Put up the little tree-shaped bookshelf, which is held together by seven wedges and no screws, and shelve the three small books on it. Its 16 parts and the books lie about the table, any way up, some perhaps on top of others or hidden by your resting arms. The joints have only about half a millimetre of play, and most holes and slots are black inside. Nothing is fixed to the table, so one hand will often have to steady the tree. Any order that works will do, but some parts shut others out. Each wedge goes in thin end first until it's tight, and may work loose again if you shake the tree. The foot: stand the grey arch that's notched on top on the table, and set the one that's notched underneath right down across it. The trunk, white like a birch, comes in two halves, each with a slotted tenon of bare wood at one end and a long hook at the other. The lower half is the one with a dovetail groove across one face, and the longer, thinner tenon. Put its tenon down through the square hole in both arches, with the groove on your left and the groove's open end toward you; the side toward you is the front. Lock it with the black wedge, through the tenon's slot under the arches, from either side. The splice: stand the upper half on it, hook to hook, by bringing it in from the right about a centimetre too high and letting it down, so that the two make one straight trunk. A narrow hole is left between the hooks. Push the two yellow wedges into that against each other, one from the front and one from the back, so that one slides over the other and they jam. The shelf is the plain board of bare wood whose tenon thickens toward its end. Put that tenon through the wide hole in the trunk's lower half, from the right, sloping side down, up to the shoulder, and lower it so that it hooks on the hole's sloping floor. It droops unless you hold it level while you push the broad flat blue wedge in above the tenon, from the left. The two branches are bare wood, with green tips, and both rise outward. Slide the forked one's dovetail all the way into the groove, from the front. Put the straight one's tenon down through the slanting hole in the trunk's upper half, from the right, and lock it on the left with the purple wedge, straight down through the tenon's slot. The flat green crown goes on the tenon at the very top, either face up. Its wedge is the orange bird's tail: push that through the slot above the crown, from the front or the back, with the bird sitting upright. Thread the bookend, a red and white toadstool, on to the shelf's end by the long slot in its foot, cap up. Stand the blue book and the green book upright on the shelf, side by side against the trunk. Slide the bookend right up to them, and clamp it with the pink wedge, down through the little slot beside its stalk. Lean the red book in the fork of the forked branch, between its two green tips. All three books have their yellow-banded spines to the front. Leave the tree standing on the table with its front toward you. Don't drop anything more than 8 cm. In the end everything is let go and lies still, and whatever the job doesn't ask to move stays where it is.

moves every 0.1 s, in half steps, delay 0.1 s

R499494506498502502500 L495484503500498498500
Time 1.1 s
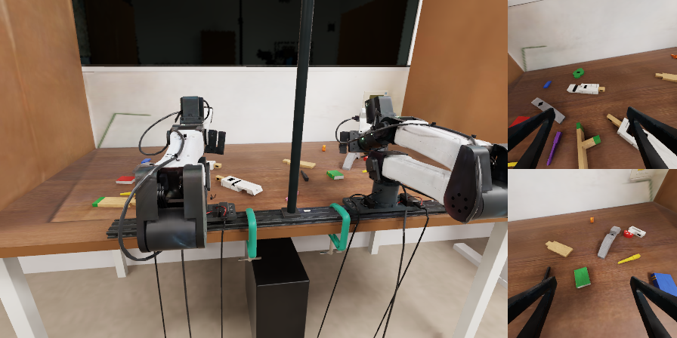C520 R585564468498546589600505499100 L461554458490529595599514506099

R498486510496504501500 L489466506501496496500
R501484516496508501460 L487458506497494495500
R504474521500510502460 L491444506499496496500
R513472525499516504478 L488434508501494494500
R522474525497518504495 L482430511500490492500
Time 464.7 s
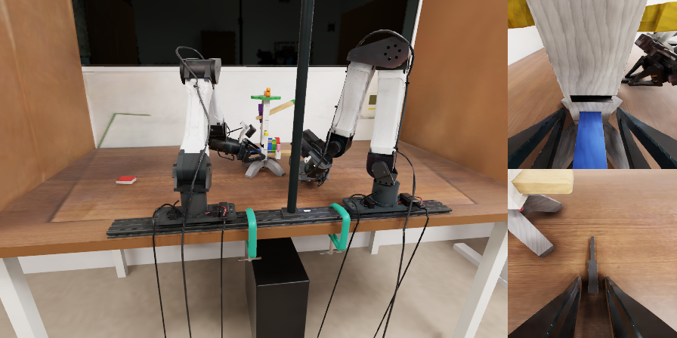C520 R547593471494562578600499508034 L511578495594529516517500401070

hold
hold
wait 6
R500500500498500500467 L500498500500500500462
R500500500498500500467 L500498500500500500462
R504500499500500498490 L500498500500500500483
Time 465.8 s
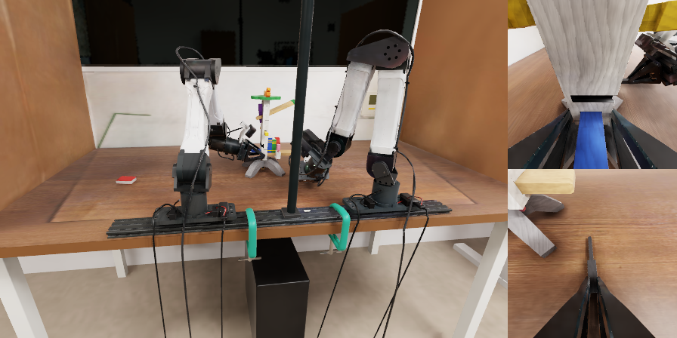C520 R546593471493563578600499509011 L512578495594529516517500401047

R504500499500500498490 L500498500500500500489
R504500499500500498490 L500498500500498500489
R504500499 L500498500500498500489
R504500499
R504500499
R504500499
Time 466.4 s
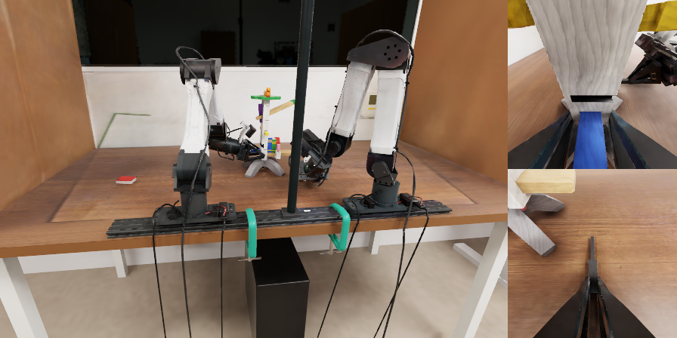C520 R546593471493563578600499509011 L511578496594529516517500401044

hold
hold
hold
hold
hold
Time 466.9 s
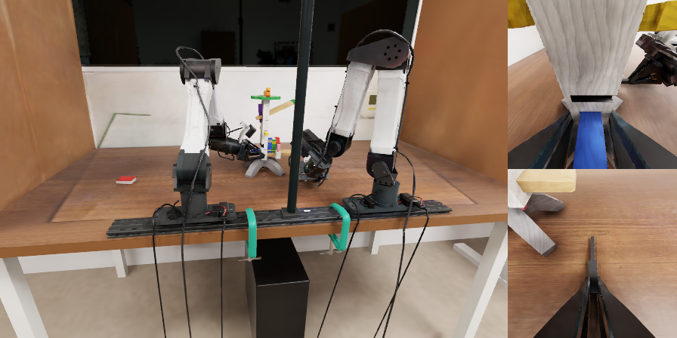C520 R546593471493563578600499509011 L511578496594529517517500402044

hold
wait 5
R502476500
R502454502502502502490
R482422507502500511490
R463400513502500519490
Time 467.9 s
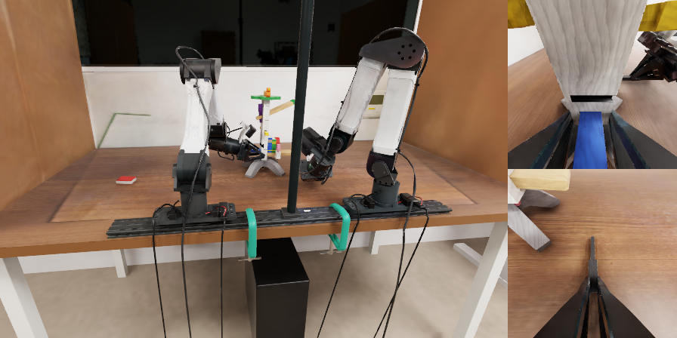C520 R550591469497566575599494510011 L511578496594529517518500402044

R423384507497490534490
R397380494491482545490
R387394474485476548490
R382406459480474549490
R382442457482482539490
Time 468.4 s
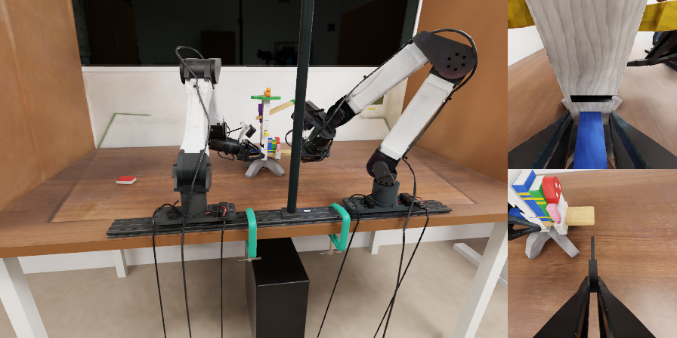C520 R541573466483570570598507518011 L511578496594529517518500402044

R386472459486490530490
R401494466488496518490
R416518480500504508490
R420528493511510504490
R429532500518514501490
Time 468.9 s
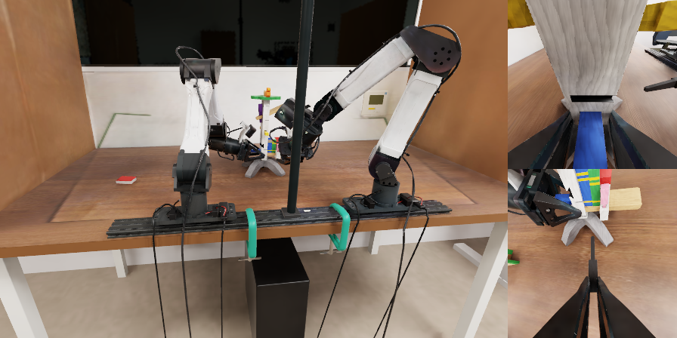C520 R524575458472574562596516525011 L511578496594529517518500402044

R442534513525518499490
R445534520531520500490
R456534526533518498490
R464528530533516498490
R470512539528512501490
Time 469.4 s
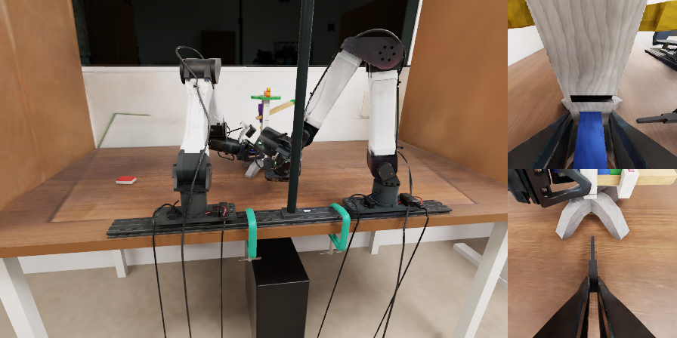C520 R517589459483567572598504520011 L511578496594529517518500402044

R471500543522510504490
R475492544518508503490
R478490539514506503490
R479490535509504504490
R477490532507502503490
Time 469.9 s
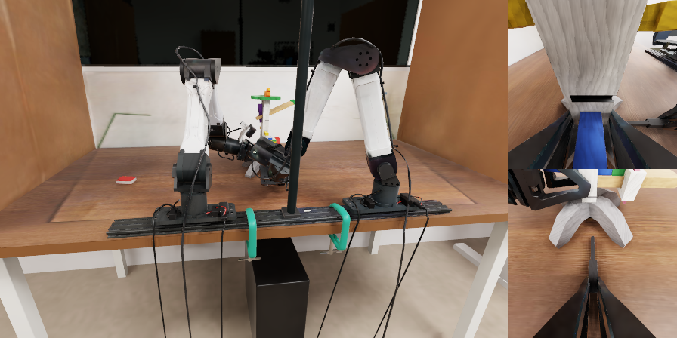C520 R515593464486560579599501516011 L511578496594529517518500402044

R475488532505502505490
R476490530505502505490
R474490528505500507490
R472492527503500507490
R473494521
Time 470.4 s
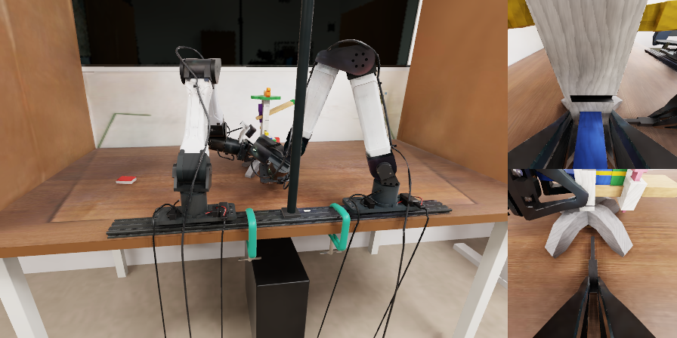C520 R515592468487559580599501515011 L511578496594529517518500402044

R475494515
R473494511503500507490
R475492512503500507490
R475492512502500509490
R475490512502500509490
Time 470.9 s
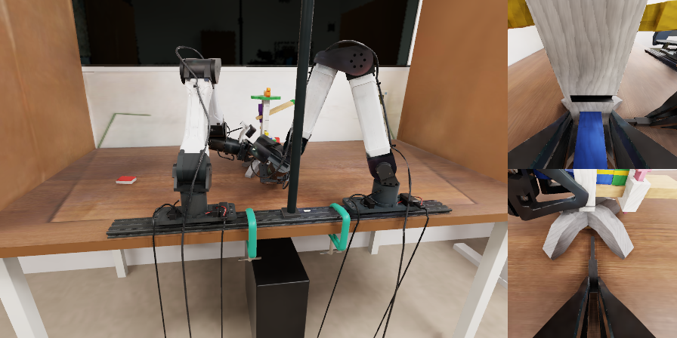C520 R515592469487559580599500516011 L511578496594529517518500402044

R482494509
R489498504
R494500501
hold
hold
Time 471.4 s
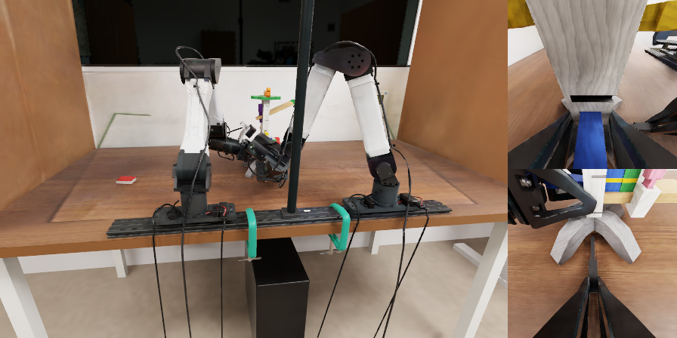C520 R512592470486558580599503516011 L511578496594529517518500402044

hold
R499500506
R500500512
R500502518500500498490
R500502518
R500502510
R500502510503498496490
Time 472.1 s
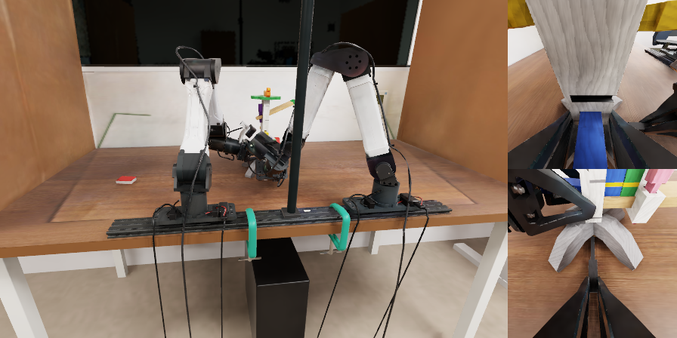C520 R512592473486557581599503515011 L511578496594529517518500402044

R500502512
R502504511
R503502507
hold
hold
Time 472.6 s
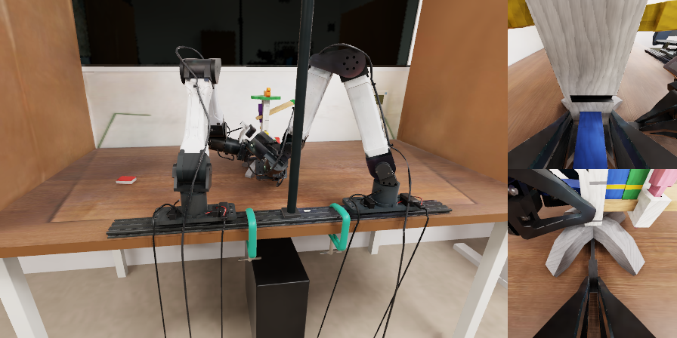C520 R512592475486556581599502515011 L511578496594529517518500402044

hold
hold
R499500504
R501500506
R500500510
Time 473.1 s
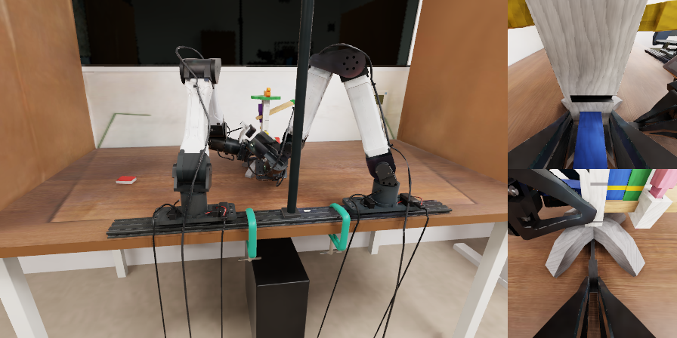C520 R512592475486556581599502516011 L511578496594529517518500402044

R500500510
R498500510
R498500510
R498502508
R499502504
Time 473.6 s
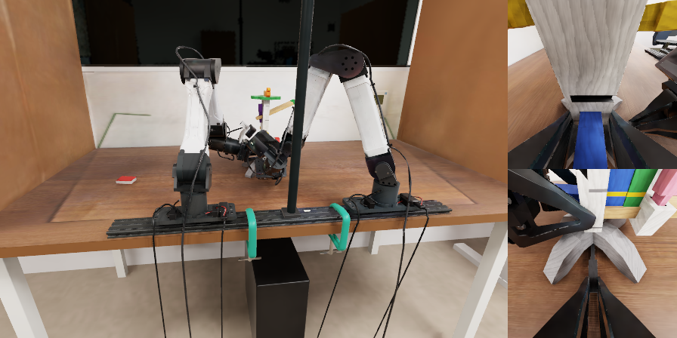C520 R511592478486556581599502515011 L511578496594529517518500402044

hold
hold
hold
R499500506500500498507
R498500512
R498500510
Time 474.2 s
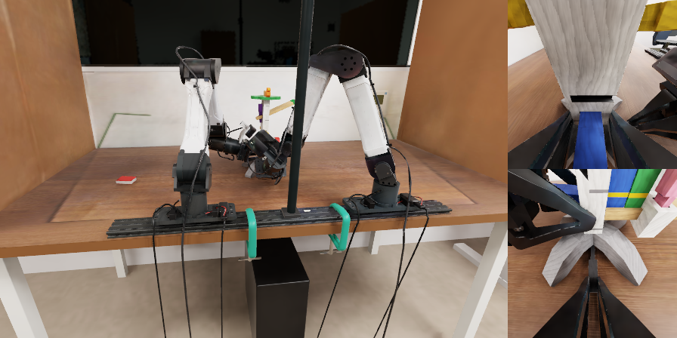C520 R511592479486556581599502515012 L511578495594529517518500402044

R498500510
R498500512
R498500510
R498500510
R498500510
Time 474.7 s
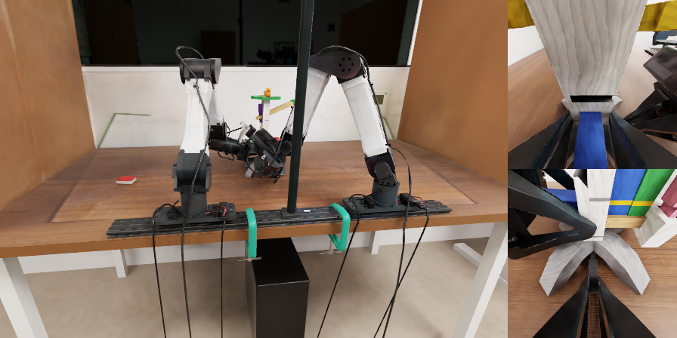C520 R511592481487556582599501515012 L511578495594529517518500402044

R498500508
R499500504
R499500504
R499500504
R499500504
R499500504
R499500504
R499500504
L500500500500500498490
L498500500501502494490
R497500506 L498502500502502492490
R498500508 L498502500502502490490
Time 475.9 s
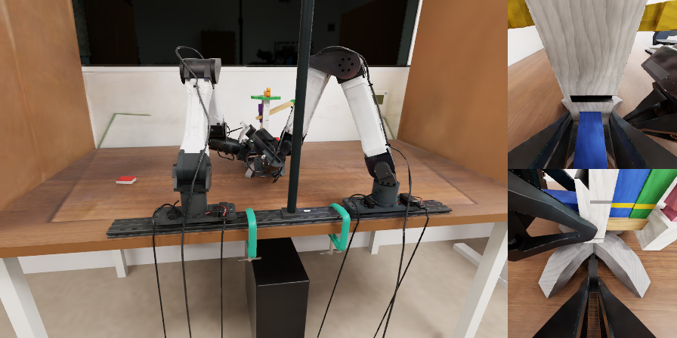C520 R511592482487556582599501516012 L511578496594529517518501402044

R498500508 L498502498500502490490
R499500506 L499504494498502491490
R498500508498498498500 L502504492498504491490
R498500508 L502504490498504491490
R497490514502502502500 L506506479490506488490
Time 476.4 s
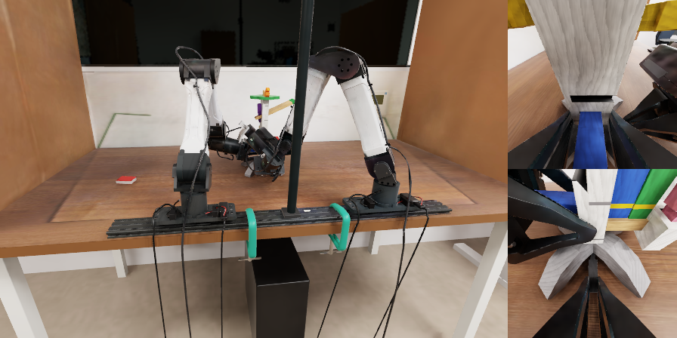C520 R510591483486557581599501516012 L511578497594529519519502402044

R496482520505506505500 L513510466482508488490
R495474526513508509500 L517514452474510487490
R494466533518510514500 L524518441467512483490
R495462536522512514500 L527520436463514483490
R501458537522514512500 L535522427457516481490
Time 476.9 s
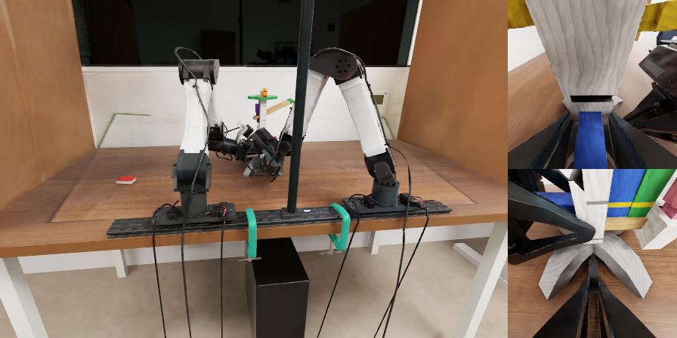C520 R509592484484555582598503517012 L509578498594528521521503402044

R505454536515514509500 L539520426459518480490
R506452534509514508500 L540520428459518480490
R503446535504514509500 L541520426459518480490
R503444537502514511500 L541518426461518480490
R503446535508514514500 L539518426461518480490
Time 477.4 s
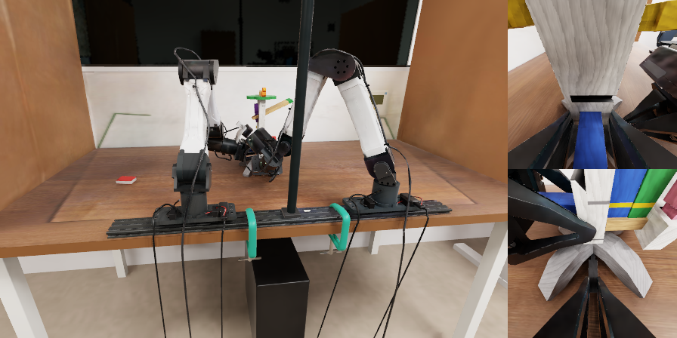C520 R508592485485556582598501517012 L509578498594527521521502402044

R503448535511514516500 L539518426461518482490
R505460525512512512500 L536514440471516484490
R508468520511510508500 L532510451478514486490
R509474516509510508500 L529508455482512486490
R512480512507508505500 L528506461486512489490
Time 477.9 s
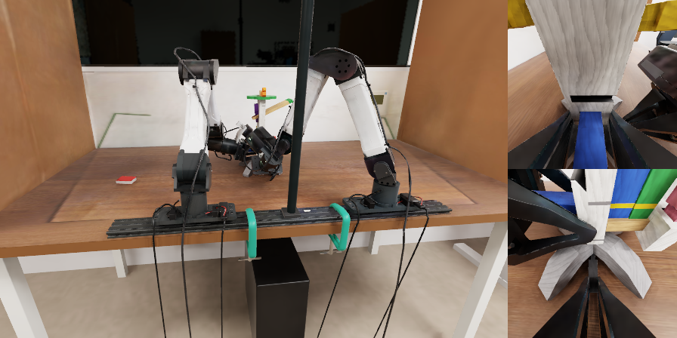C520 R508592485485557581598501518012 L509578498594528520521501402044

R513484509506508503500 L525506464488510489490
R513486505504506503500 L525506468489510492490
R514490501504506501500 L522506472491510492490
R514492501 L521504474493510495490
R515494497502504500500 L520502479495508495490
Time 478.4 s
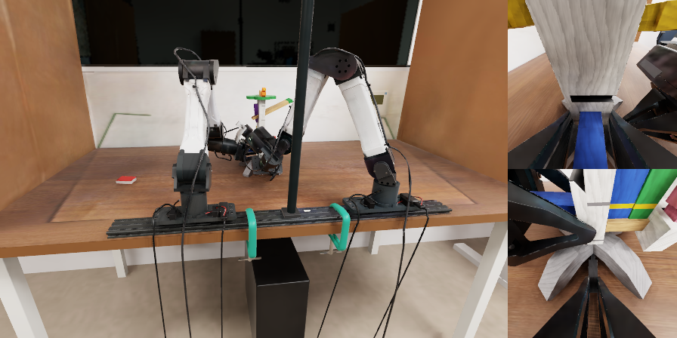C520 R508592485485557581598501518012 L509578498594527521521502402044

R515498495500502498500 L519500485501508496490
R515498495 L518500483499508496490
R515498495 L518502481497508495490
R515498495 L520502481497508495490
R515498495 L520502481497508495490
R515498495 L518502481497508495490
R515498495 L518502481497508495490
R515498495 L518502483497508495490
R515498495 L518502483497508495490
R505490505502502500500 L514506480493506493490
R497480516506502503500 L508512479490504490490
R494472521511504508500 L512516468483506484490
R491466527514508511500 L517520454473510481490
R490462531518510514500 L521522447467512479490
R489458535521512516500 L524526438463516479490
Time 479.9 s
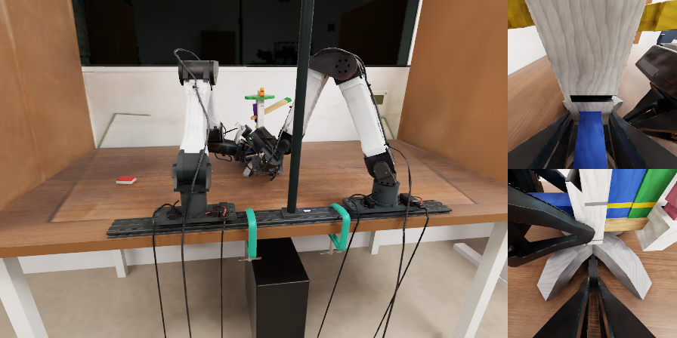C520 R509592485485556581598501518012 L509577498595524522522503402044

R489454535516510513500 L524524439465514483490
R490452533510510512500 L526522442466514487490
R489450535506510511500 L526522442465514489490
R487446534504510513500 L528522440465512493490
R487448534509510514500 L526520442470512486490
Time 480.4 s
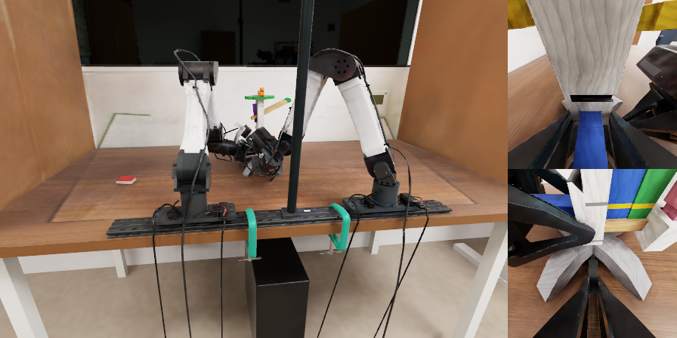C520 R508592485485556581598500518012 L508578498595524521521501402044

R489452535515512517500 L525520444471512482490
R490454533517512518500 L525520444471512482490
R490456533519512516500 L525520444469514484490
R493464525514510511500 L521516455478512490490
R494470519509508508500 L519512465483510493490
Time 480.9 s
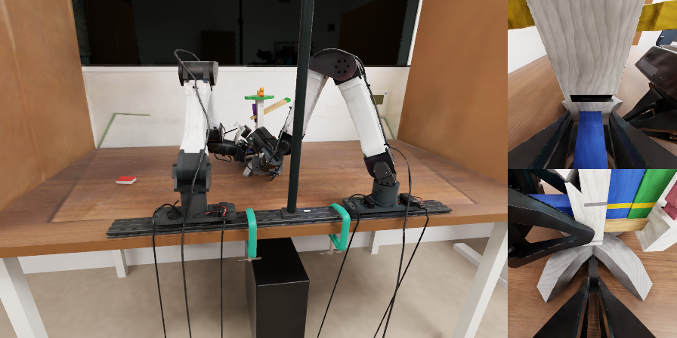C520 R508592485484556581598501519012 L508578498595524521522501402044

R495472515505508505500 L516512469485508495490
R495476513505506505500 L514512470489506496490
R496478509504504503500 L513510476491506496490
R497482507 L510508482494504499490
R499486504502504502500 L509508485498502500490
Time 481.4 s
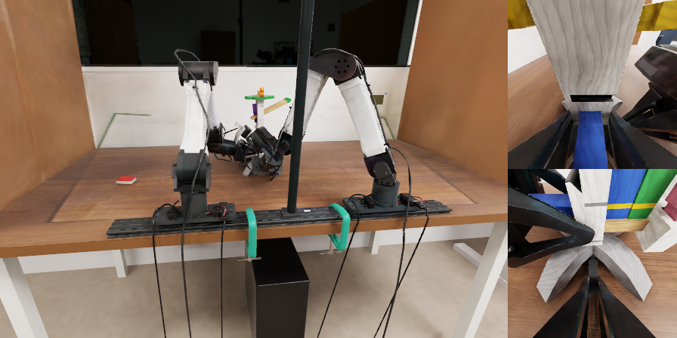C520 R508592485484556581598501519012 L508578498595524521521502402044

R499488504 L509508487
R500490502500502500500 L506506489498502502490
R500494498 L505506493502502502490
R500492498 L505504495
R500494498 L505504493
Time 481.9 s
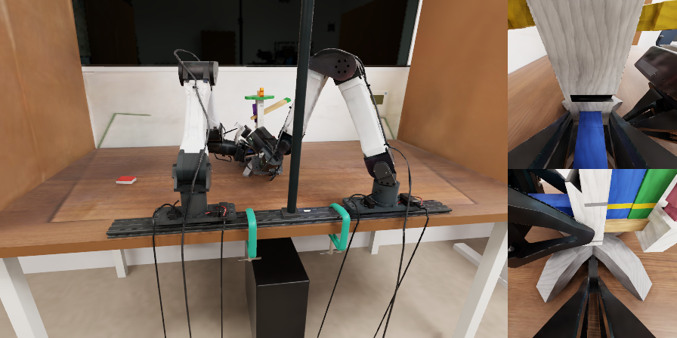C520 R508592485484557581598501519012 L508578498595524521521502402044

R500494498 L505506493
R500494498 L505506493
R500492498 L505506493
R500492498 L505506493
R498494500 L505504495
R498494500 L503504494
R498494500 L503504496
R498494500 L503504496
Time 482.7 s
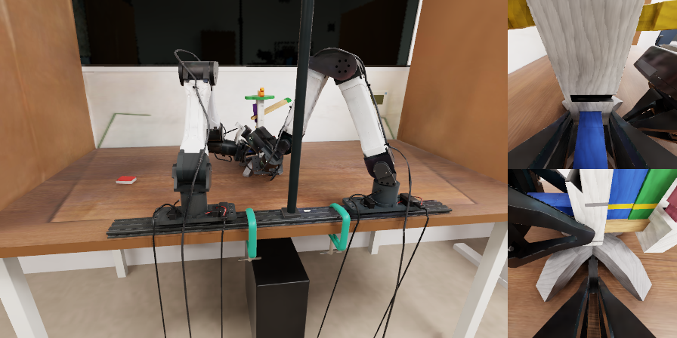C520 R509592485485557581598500518012 L509578498595524521521502402044

R498494502 L503504496
R498494502 L503504496
R498494502 L503504496
R498494502 L503506496
R498494502 L503504496
R498494502 L503506496
R498494502 L500506498
R498494502 L500506498
R498494502 L500504498
R498494502 L500504498
R498496502 L500504498
R498496502 L500504498
R498496502 L500504498
R498496502 L500504498
R498496502 L500504498
R493484513505502505500 L508510481488502498490
R491470527510506510500 L515516462477506493490
R487456536513510515500 L521522445465510489490
R485442548515512519500 L528526432456514483490
